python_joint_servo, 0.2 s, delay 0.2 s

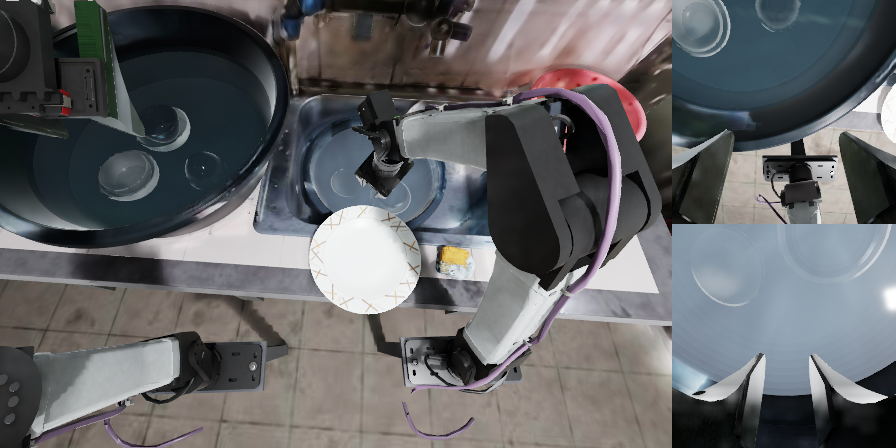R joints 19 115 70 -28 12 60, 379 -101 182, 33 -10 -94, -65 -74 -15, 36. L joints 11 86 111 -88 6 10, 277 273 505, 46 -1 -89, -1 -100 1, 87. Camera 42 4 752, 39 -2 -92, -2 -100 2
right.servo_j([0.336, 2.015, 1.217, -0.487, 0.201, 1.054])
right.gripper.move(0.036)
left.servo_j([0.192, 1.504, 1.936, -1.533, 0.099, 0.173])
left.gripper.move(0.087)

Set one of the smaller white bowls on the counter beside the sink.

right.servo_j([0.383, 2.214, 1.267, -0.314, 0.249, 1.228])
